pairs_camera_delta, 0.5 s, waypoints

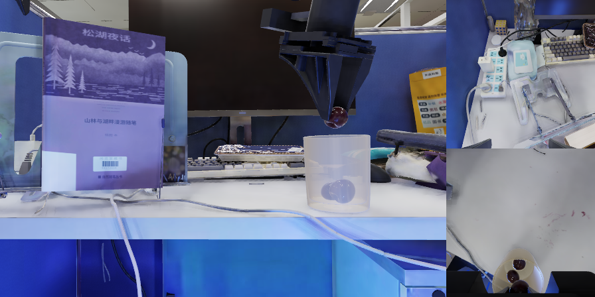R 142 -48 362, -14 94 30, 90 -1 43, 23. L -305 -191 379, 2 67 74, 100 -1 -1, 74. Camera 73, -1 -100 1

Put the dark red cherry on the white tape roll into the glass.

R: position x=+0 y=+28 z=-1 rotation rx=-0.3 ry=-0.1 rz=-0.2 grip=+1 | L: position x=+0 y=+0 z=+0 grip=+1
